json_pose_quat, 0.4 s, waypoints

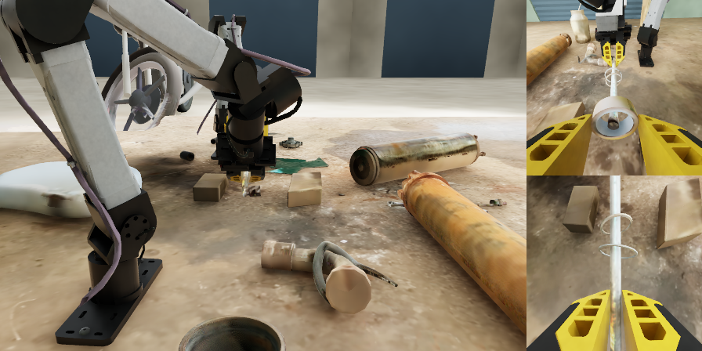R 145 -169 102, -10 64 -77, 99 12 -3, 10. L 118 37 142, 10 -95 -29, -99 -11 -1, 47. Camera 251 -934 330, -9 95 -28, 100 10 0
{"right": {"position": [0.145, -0.169, 0.102], "rotation": [0.265, -0.625, -0.702, -0.217], "gripper": 0.010}, "left": {"position": [0.118, 0.037, 0.142], "rotation": [0.397, 0.595, -0.538, 0.445], "gripper": 0.047}}

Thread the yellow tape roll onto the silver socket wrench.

{"right": {"position": [0.144, -0.169, 0.101], "gripper": 0.000}, "left": {"position": [0.123, 0.004, 0.130], "rotation": [0.368, 0.624, -0.555, 0.408], "gripper": 0.036}}
